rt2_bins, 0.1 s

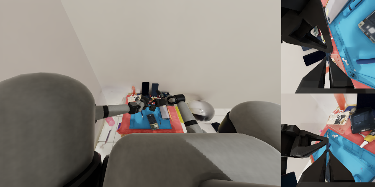R 495 -30 105, 22 83 -52, 53 -55 -64, 6. L 515 3 108, 64 -43 -64, -53 37 -77, 6. Base. Camera 64 61 667, 71 0 -71, 0 -100 0

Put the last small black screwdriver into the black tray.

0 128 128 128 128 128 128 253 128 128 128 128 128 128 247 128 128 128
